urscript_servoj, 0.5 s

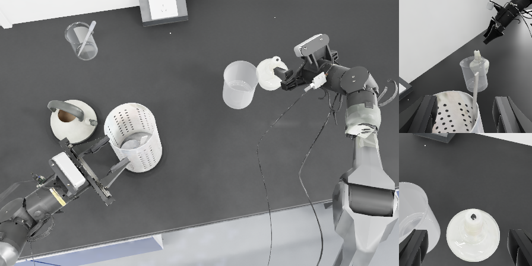R joints -21 128 -111 48 49 -66, 579 -384 169, 71 32 -62, 41 -91 0, 65. L joints -8 99 -55 68 -57 -33, 396 70 242, 51 -86 -8, -84 -48 -25, 45. Camera 98 -55 990, 38 -7 -92, -19 -98 0
servoj([-0.3672, 2.2345, -1.9395, 0.8300, 0.8488, -1.1568]) # right
rq_move(88) # right
servoj([-0.1442, 1.7245, -0.9633, 1.1813, -1.0022, -0.5734]) # left
rq_move(139) # left

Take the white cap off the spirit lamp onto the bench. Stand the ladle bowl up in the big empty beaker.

servoj([-0.3286, 2.4044, -2.0756, 0.8031, 0.7956, -1.1218]) # right
rq_move(90) # right
servoj([-0.2515, 1.8557, -1.0616, 1.1219, -0.9522, -0.5277]) # left
rq_move(141) # left
